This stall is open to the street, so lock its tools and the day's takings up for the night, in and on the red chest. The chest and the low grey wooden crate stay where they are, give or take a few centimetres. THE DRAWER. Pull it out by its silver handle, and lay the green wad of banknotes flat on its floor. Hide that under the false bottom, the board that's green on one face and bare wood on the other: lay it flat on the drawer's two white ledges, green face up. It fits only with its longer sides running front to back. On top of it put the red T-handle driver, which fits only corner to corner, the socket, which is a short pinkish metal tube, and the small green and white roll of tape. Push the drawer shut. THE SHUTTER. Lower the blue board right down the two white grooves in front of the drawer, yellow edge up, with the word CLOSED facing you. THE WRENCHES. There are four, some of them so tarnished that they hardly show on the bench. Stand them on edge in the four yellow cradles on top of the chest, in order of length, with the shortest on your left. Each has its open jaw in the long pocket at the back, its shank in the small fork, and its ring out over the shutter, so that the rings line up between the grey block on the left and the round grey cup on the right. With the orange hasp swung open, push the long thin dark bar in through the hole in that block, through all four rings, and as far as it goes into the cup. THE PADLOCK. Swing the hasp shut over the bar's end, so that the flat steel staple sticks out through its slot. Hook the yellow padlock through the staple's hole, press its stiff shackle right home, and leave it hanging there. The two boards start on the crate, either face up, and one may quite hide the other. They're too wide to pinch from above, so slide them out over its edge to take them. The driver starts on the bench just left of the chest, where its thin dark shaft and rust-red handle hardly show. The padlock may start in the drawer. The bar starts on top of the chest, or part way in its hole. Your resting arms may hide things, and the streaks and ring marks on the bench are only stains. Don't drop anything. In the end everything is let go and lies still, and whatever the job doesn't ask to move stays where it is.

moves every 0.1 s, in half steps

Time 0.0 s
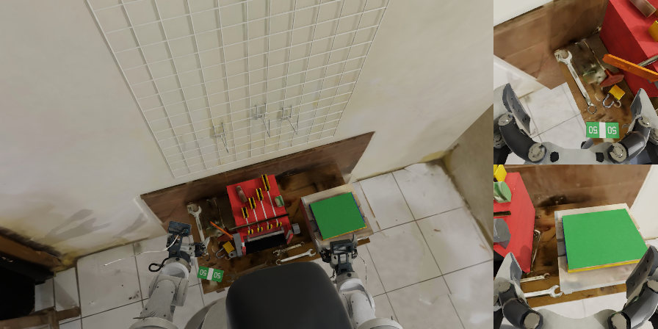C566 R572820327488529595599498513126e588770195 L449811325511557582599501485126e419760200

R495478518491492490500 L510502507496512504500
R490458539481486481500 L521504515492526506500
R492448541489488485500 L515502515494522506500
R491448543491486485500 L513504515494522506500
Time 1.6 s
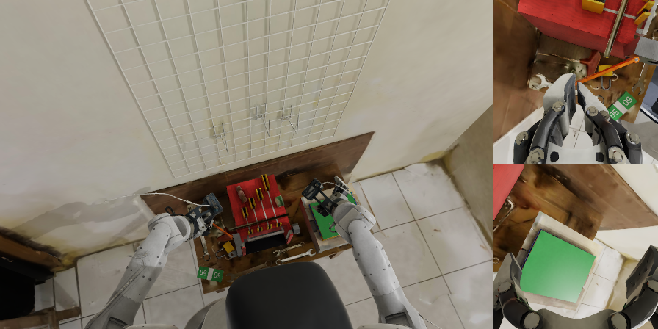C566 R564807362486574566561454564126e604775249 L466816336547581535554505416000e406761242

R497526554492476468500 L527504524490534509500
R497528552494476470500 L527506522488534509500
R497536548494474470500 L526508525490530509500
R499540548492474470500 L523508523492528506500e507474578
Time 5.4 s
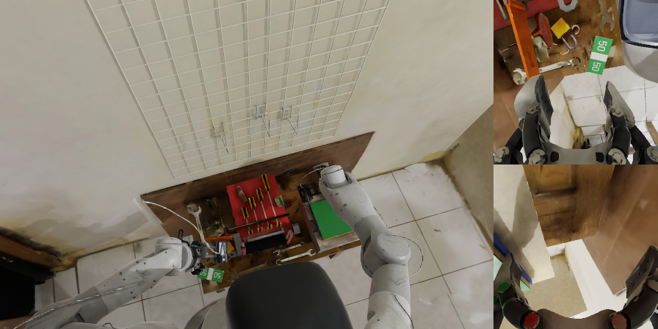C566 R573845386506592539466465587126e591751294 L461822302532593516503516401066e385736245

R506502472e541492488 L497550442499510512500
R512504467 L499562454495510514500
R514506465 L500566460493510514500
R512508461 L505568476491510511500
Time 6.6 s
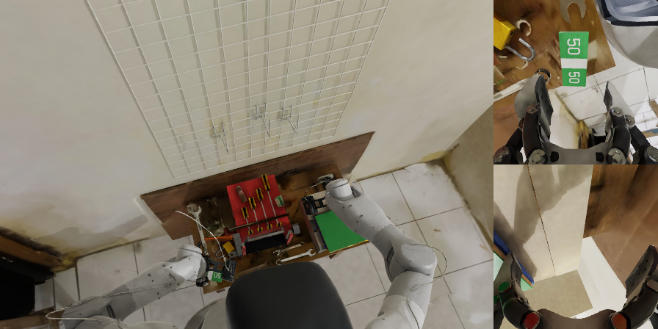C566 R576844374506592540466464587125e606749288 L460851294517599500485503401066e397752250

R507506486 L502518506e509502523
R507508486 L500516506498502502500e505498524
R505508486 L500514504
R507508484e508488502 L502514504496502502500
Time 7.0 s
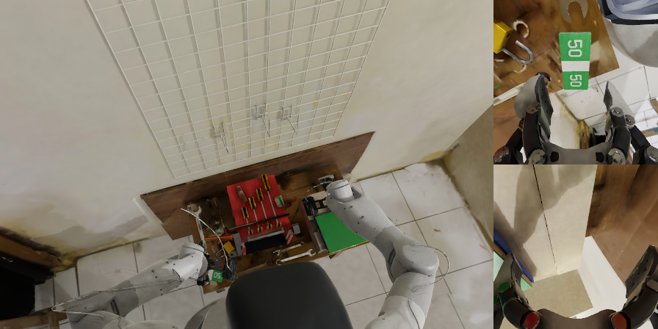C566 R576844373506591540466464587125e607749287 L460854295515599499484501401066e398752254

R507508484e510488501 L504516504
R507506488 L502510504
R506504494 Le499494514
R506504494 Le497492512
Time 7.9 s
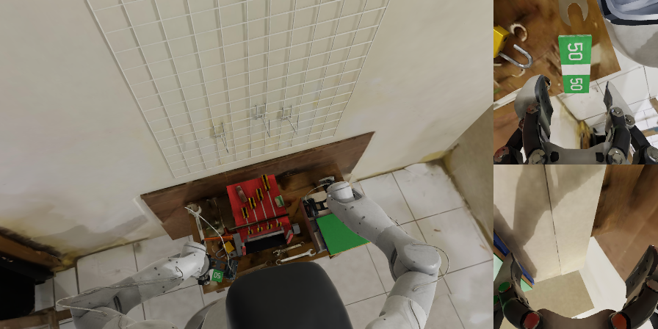C566 R577845372506592539466465587125e608748287 L461856296515599498483500401066e400752256

R502504496
R502504496
R502504498
R502504498
R502504498
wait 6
R498488502
R496476508
R500476498
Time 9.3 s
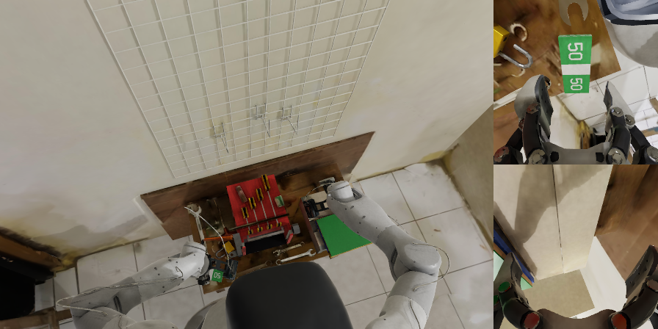C566 R578844370507592538465467588125e608747287 L461856296515599498483500401066e400752256

R503482490
R505490482
R497494490
R498492494
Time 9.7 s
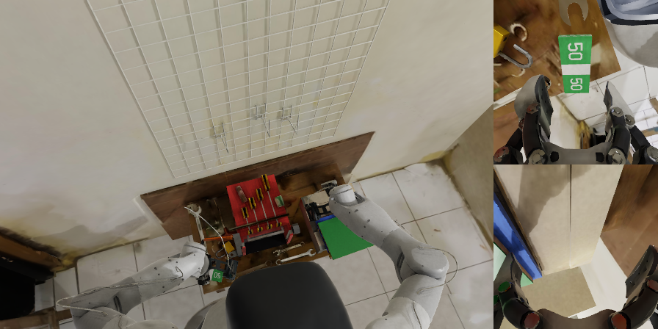C566 R579843367507592538465467588125e612746285 L461856296515599498483500401066e400752256

R500492496e512486499
R502492494e512484499
R504492494
R502490494
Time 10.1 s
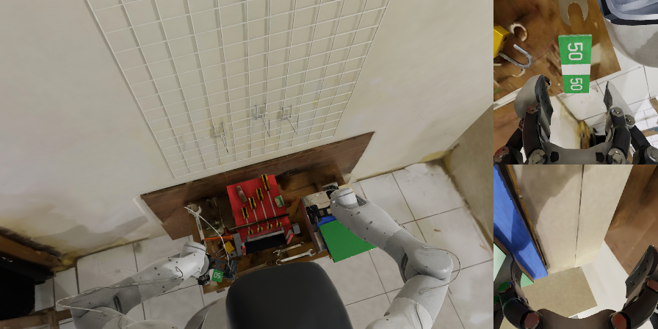C566 R580843364507592538465467588125e614745284 L461856296515599498483500401066e400752256

R500492496
R498494500
R496494502
R496494504
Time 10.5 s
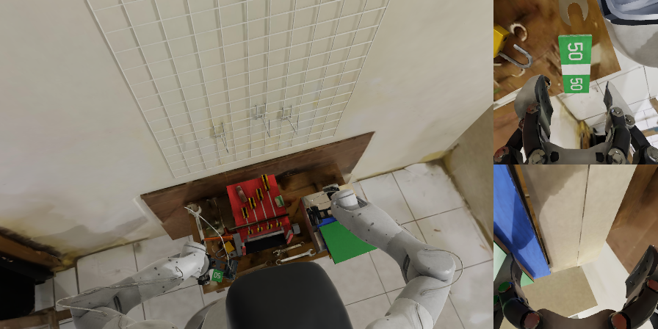C566 R580843363507592538465466588125e615744283 L461856296515599498483500401066e400752256

R496494506
R498494506
R496494506
R496494506
R498494506
R496494506
R496494506
R498494506
R496494506
R496494506
R498494506
R496494506
R496494506
R496494506
R498494506
R498494506
R498494506
R496494506
R496494506
R496494506
R496494506
R496494506
R497466510502502502500
R495438516
R495436510495512510500
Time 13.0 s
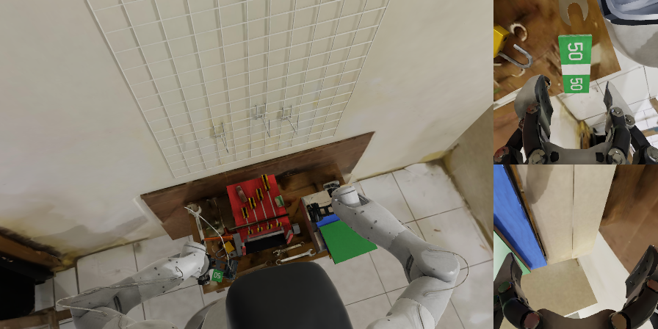C566 R579836364506593537469466589126e616742283 L461856296515599498483500401066e400752256

R492448498487522519500
R496456492483526519500
R495458490483526521500
R495462488483528521500e510474503
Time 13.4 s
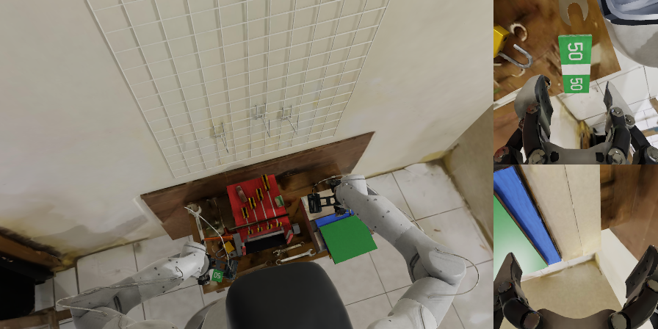C566 R576828361496597524491476597125e618740283 L461856296515599498483500401066e400752256

R499466486483528521500e510472503
R499466488485526519500
R499470484485528519500
R493470482485528521500
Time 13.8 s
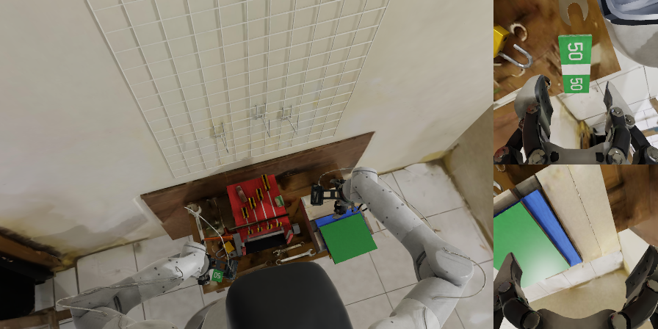C566 R575822357486598514510487599125e620736283 L461856296515599498483500401066e400752256

R491472481485528521500
R489474479485528521500
R487476477485528521500
R486478475485528521460
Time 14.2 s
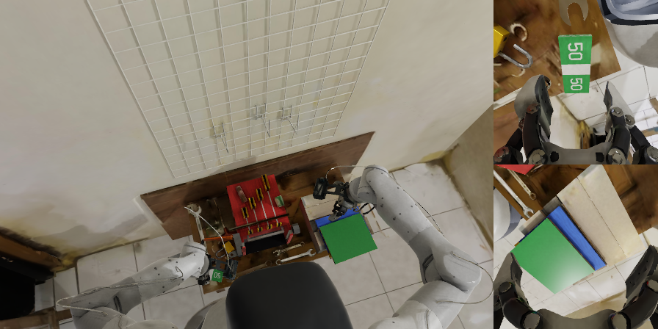C566 R571816352471595507534504594120e623735280 L461856296515599498483500401066e400752256

R484482473485528521460
R484486471485526523460
R482488469485526523460
R482490467485528521460
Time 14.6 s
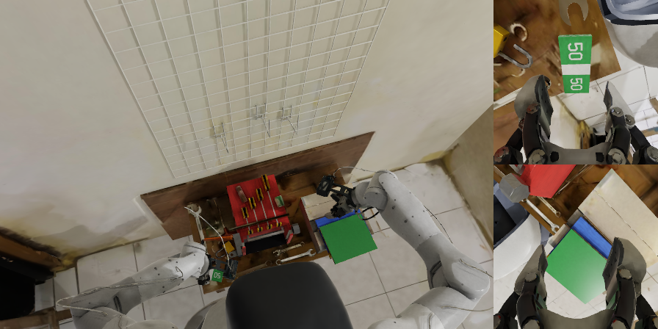C566 R567813346456590504550521584061e627734275 L461856296515599498483500401066e400752256

R478490465485528521463
R476494465487528523479
R476496467487528523492
R476500463485528523500
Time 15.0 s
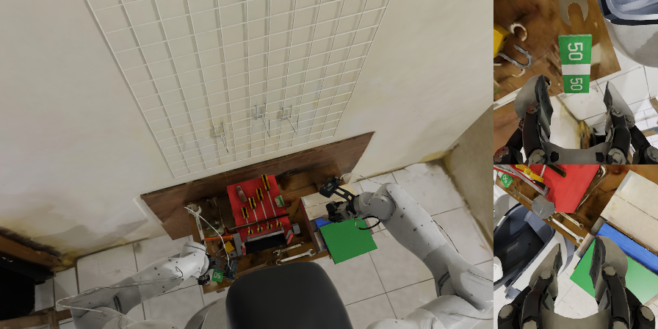C566 R562811340442582506562538569033e631734268 L461856296515599498483500401066e400752256

R474500465487528523500
R472504464487528523500
R470504464487530523500
R470508464487530523500
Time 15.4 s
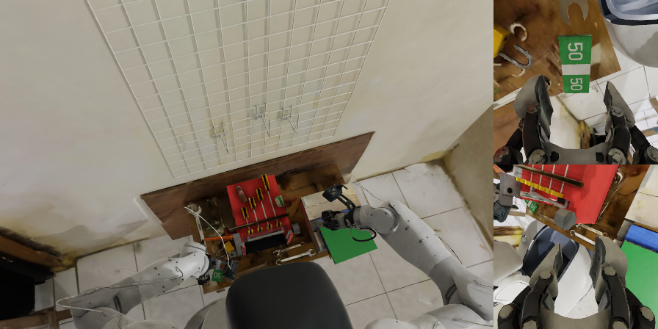C566 R556811334431571514567555551033e634734262 L461856296515599498483500401066e400752256

R470510462487528523500
R470516462487528523500
R468518464487528523500
R468520466485528523500
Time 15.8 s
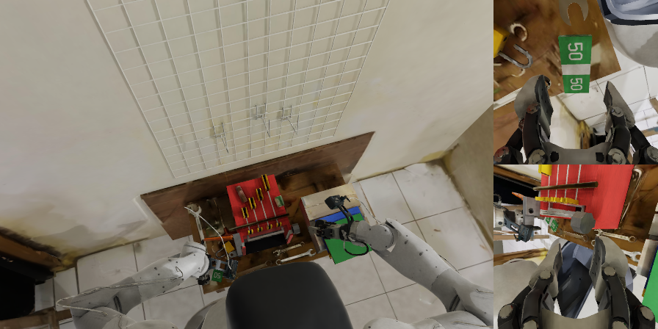C566 R550813329424560524564570531033e635735256 L461856296515599498483500401066e400752256

R466520468487528523500
R466524472487528523500
R464526472487528523500
R463528476487528525500
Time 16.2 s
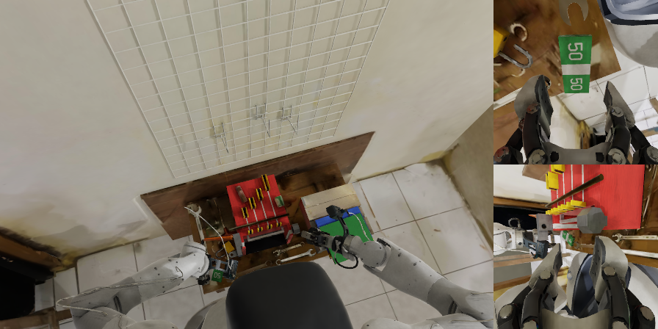C566 R543817325421549537556582512033e635738254 L461856296515599498483500401066e400752256

R459528476487526525500
R461532482489528525500
R463534488489528525500
R463538490487528523500
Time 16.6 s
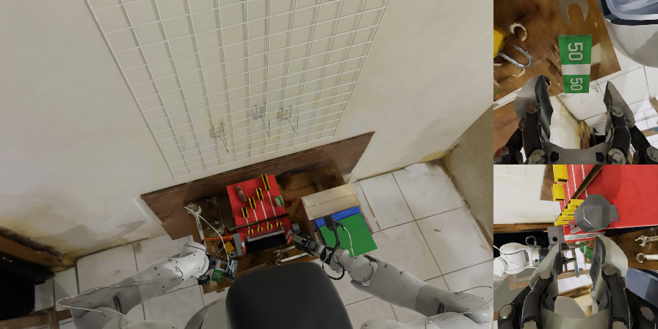C566 R536822323422538551541591495033e631746254 L461856296515599498483500401066e400752256

R466538496489528523500e469558492
R464538502489528525500e463564490
R466540508490530527500
R467540516489530525500
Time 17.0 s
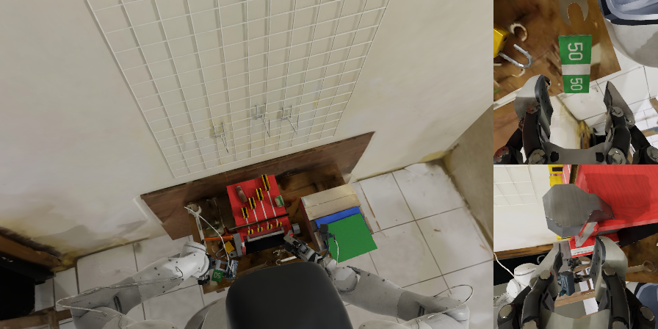C566 R530828324428529563524596484033e625757254 L461856296515599498483500401066e400752256

R471542518489526523500
R481526513495516514500
R487518515498510506500
R485514521498508506500
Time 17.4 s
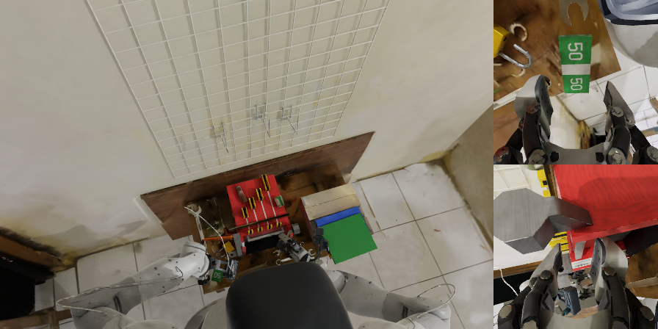C566 R525834327433524571511597477033e617765254 L461856296515599498483500401066e400752256

R481512519498506506500
R491506511
R492504508
R493504510
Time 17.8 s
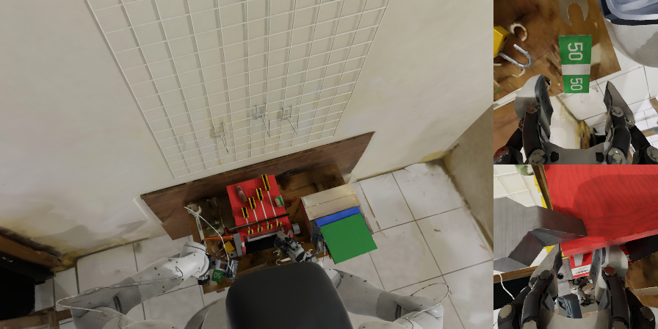C566 R523836330435523572507597476033e614768255 L461856296515599498483500401066e400752256

R489502513
R491502515
R491502515
R491502515
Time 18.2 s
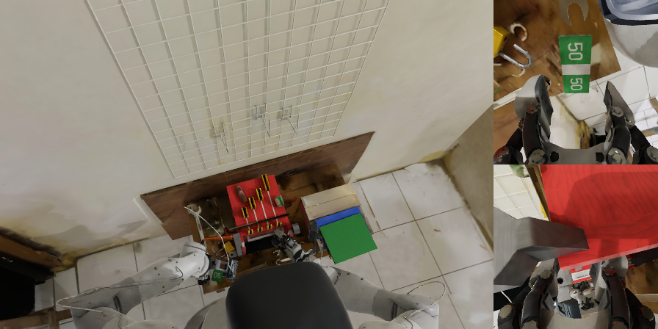C566 R521837332435523572507597476033e612769256 L461856296515599498483500401066e400752256

R492500508
R496500504
hold
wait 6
R500502498500500500467 L502530500
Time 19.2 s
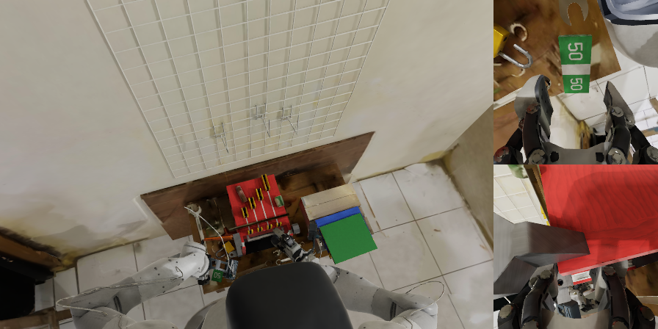C566 R520837333435523572507597476030e611769257 L460857296515599498484500401066e400753256

R502506494498500498467 L502560500
R502510494498500498474 L504548494
R500508494498500498474 L504536494
R502510494498500498474 L508538498
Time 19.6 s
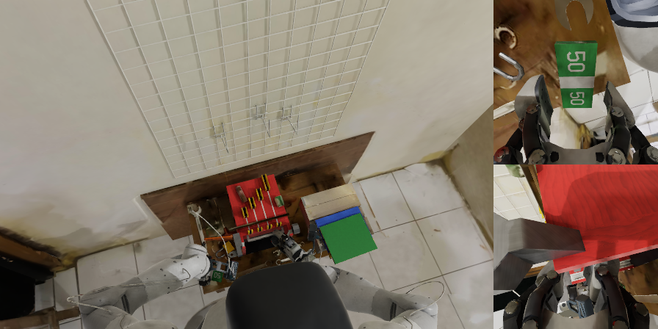C566 R520838332435524572508597475016e611769256 L461864296515599498484500401066e403756257

R505502482500500500485 L506528496498502500460
R508500467500500500486 L504510496498502500460e505498512
R515500445500500500486 L504500500500502500460e499494512
R518500431 L502500498500500500460
